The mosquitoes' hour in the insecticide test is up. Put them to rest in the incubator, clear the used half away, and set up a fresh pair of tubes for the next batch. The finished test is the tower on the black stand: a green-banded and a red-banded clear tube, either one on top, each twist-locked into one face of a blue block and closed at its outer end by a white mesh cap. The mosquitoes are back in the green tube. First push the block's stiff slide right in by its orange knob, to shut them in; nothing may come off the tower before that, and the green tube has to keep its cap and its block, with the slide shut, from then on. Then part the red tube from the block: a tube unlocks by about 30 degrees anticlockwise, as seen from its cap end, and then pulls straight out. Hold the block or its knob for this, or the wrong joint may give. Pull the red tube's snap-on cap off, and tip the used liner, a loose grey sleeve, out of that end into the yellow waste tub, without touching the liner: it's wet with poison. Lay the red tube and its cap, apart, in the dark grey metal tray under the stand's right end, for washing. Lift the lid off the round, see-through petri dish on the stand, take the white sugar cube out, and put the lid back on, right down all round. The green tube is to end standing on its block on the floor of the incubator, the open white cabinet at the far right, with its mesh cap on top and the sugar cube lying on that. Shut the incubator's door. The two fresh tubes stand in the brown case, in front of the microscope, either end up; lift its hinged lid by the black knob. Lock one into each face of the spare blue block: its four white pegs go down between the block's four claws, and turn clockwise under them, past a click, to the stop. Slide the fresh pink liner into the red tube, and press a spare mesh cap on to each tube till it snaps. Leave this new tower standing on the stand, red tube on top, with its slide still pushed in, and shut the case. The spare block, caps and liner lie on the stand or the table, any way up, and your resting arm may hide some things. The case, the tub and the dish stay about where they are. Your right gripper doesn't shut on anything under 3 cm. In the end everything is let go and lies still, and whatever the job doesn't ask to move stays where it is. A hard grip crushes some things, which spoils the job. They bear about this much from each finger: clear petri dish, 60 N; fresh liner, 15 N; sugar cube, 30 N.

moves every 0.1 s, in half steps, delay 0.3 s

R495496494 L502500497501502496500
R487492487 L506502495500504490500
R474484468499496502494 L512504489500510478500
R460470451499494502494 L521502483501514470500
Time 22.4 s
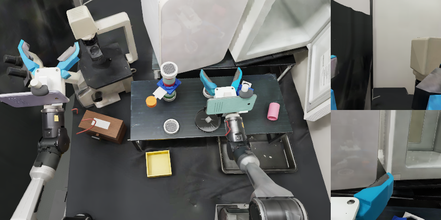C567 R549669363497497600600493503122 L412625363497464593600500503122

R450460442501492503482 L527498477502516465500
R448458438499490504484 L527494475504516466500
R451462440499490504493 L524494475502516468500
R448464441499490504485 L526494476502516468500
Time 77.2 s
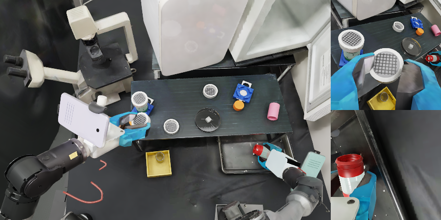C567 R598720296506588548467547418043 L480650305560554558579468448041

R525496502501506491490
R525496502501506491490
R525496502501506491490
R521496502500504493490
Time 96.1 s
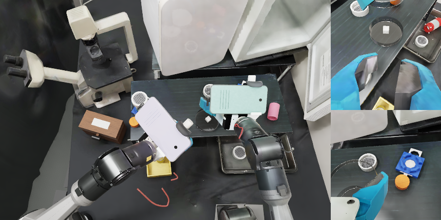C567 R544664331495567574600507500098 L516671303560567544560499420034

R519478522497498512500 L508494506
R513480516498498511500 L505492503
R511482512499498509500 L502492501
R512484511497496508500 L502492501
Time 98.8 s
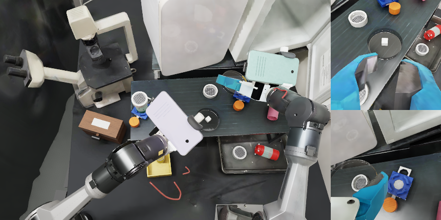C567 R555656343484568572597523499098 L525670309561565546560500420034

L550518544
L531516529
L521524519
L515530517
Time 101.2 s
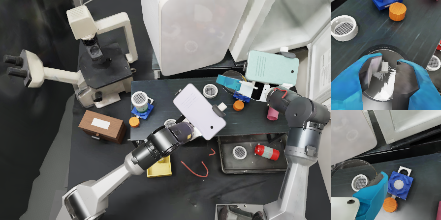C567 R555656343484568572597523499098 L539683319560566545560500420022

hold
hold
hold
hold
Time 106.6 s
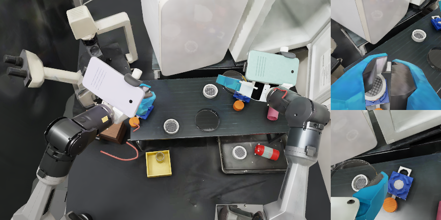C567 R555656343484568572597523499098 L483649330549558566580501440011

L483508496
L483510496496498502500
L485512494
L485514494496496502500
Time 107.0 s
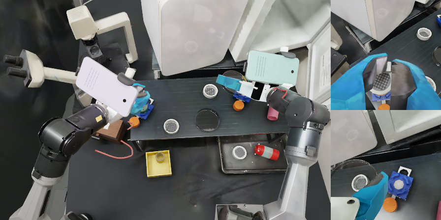C567 R555656343484568572597523499098 L480650331547558566581501442011

L488512497
L492508497
L494504498
L496504499
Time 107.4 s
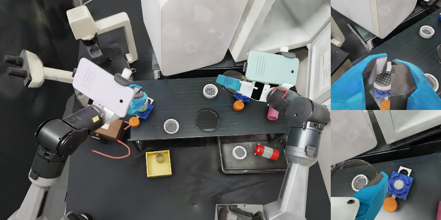C567 R555656343484568572597523499098 L478651330546559566582501442011

L496504499
L497504498
L497504498
L496502499
L496502499
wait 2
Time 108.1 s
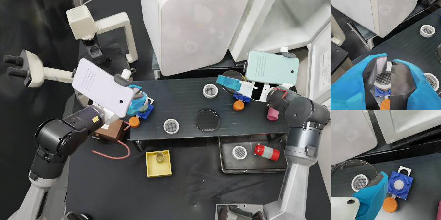C567 R555656343484568572597523499098 L477651330546559566582501443011

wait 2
L502506501
L502512501
L502516501
L504514505
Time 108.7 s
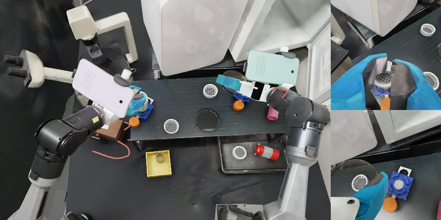C567 R555656343484568572597523499098 L477652330545560566582501443011

L504510505
L505510506
L504510505
L504506505
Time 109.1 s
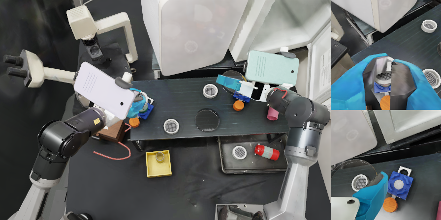C567 R555656343484568572597523499098 L477656329545561565582500443011

L504500505
L504496505
L504496505
L504496505
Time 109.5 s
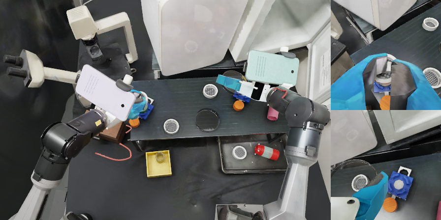C567 R555656343484568572597523499098 L477658329545561565582500443011

L504496505
L502496504
hold
hold
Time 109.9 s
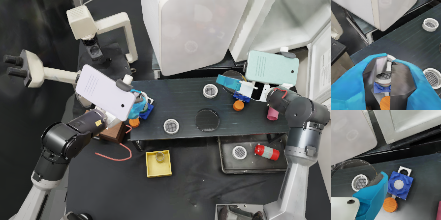C567 R555656343484568572597523499098 L477657330545560566582501443011

hold
hold
R496504495499500497500 L500500500498502499523
R491510489 L500500500498502499523
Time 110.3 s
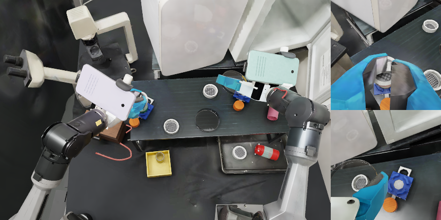C567 R555656343484568572597523499098 L477657330545560566582501443011

R480526477500502490500 L499492497500500500511
R469544467499502487500 L501482491
R464556461501502484500 L495470487
R464560456502502482500 L491466482
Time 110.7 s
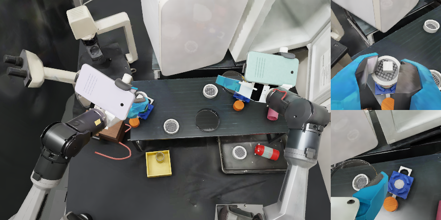C567 R553656341485568572598521500098 L476657331545560566583501444033

R466556460504502483500 L489470480498500499500
R466554460506500485500 L476490474
R466554460507498486500 L465506469496498499500
R470552463507498486500 L462510467
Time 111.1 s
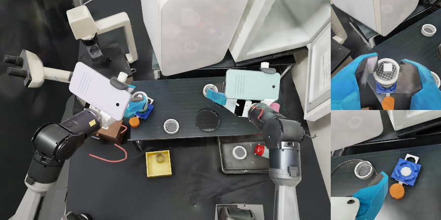C567 R546665332491569572599512501098 L475650328546558567582501443033

R475546469508498488500 L454530464493498500500
R477540473507496490500 L448546462493498500500
R483532479507496493500 L455548467493498500500
R487522487506498495500 L457550474496496499500
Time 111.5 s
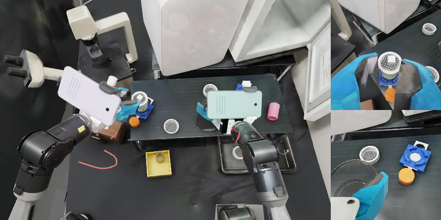C567 R539673325494567574600504503098 L469651324545558568584500445033

R491516492505498496500 L455552477497494498500
R492514494 L452558477498494499500
R495510497 L450560481498494499500
R497508501 L450560481498494499500
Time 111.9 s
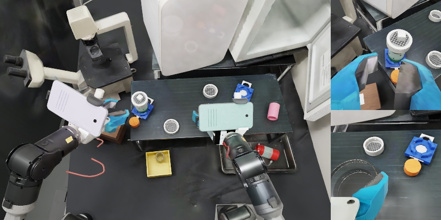C567 R537677321495565575600501505098 L459660318542561567586498448033

R499506502 L452560482498492499500
R499506502 L470540487
R499506502 L468540486500494500500
R499504502 L461546483501492498500
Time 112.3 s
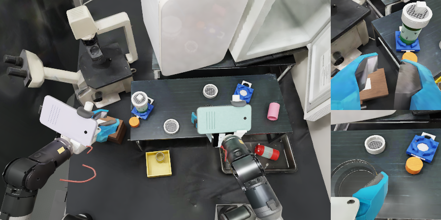C567 R536678321495565576600501505098 L448672314538562569589498454033

R501504503 L454556479501492498500
L468542486
L470542484500494500500
L465544484502492501500
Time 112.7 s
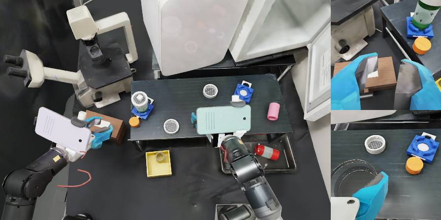C567 R536678321495565576600501506098 L442679312534562570591498458033

L464548483502490501500
L470540487500492500500
L477532491500494500500
L481526492500496500500
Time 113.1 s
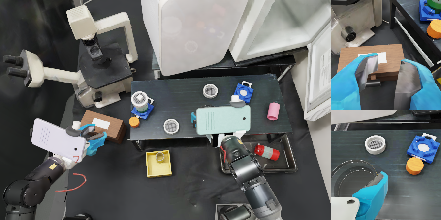C567 R536678321495564576600501506098 L435686308530562572593499462033

L486524493501496498500
L489520495
L493516496501498498500
L495512497
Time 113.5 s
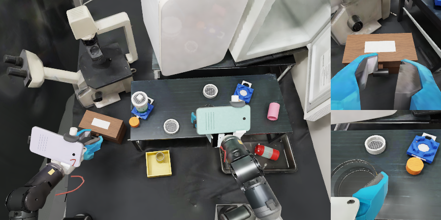C567 R536678321495564576600501506098 L431692306527563573594500466033

L495512497500498500500
L493512496500498500500
L493512496500496500500
L495510497
